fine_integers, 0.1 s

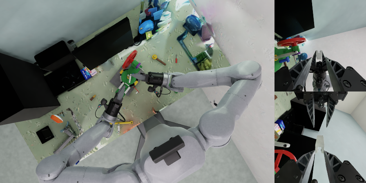R 363 -38 281, 60 78 17, -28 0 96, 21. L 328 29 271, 53 -83 15, -27 0 96, 34. Camera 247 5 1154, 4 -2 -100, -50 -87 0
36314,-3751,28079,3663,16445,18192,2068,32752,2949,27093,14305,2446,6611,3398

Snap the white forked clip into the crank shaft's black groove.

36332,-3764,28088,3669,16461,18196,0,34025,498,27315,14401,2464,6625,3464
